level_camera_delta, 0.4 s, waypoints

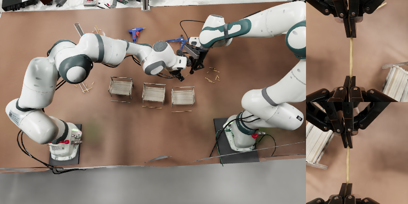R 251 1055 586, -23 86 -45, -48 30 82, 3. L 174 1060 539, 40 91 -3, 49 -25 -83, 4. Camera 1145, 0 94 34, 100 0 0

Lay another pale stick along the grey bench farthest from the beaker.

R471541440478554493497 L459540480476555491496
